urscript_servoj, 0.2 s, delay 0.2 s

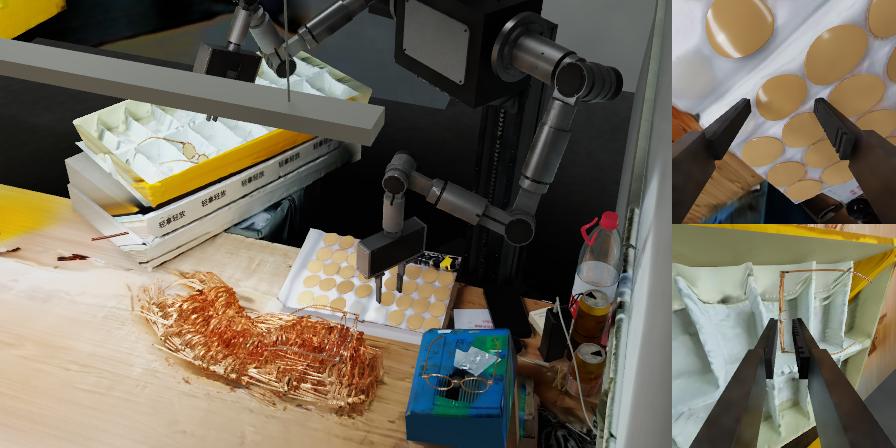R joints 151 -78 -93 -92 16 127 -88, 506 -332 313, 43 3 -90, 90 6 43, 12. L joints -111 -87 141 -97 -19 108 36, 381 224 70, 0 0 -100, -100 1 0, 53. Camera 1309 1298 1375, -46 -64 -62, -81 59 0
servoj([2.6392, -1.3679, -1.6266, -1.6124, 0.2833, 2.2200, -1.5319]) # right
rq_move(221) # right
servoj([-1.9389, -1.5148, 2.4552, -1.7012, -0.3342, 1.8816, 0.6314]) # left
rq_move(108) # left

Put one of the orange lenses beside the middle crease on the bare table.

servoj([2.6292, -1.3696, -1.6233, -1.6211, 0.2866, 2.2166, -1.5299]) # right
rq_move(224) # right
servoj([-1.9311, -1.5199, 2.4609, -1.6627, -0.3216, 1.8427, 0.6425]) # left
rq_move(119) # left
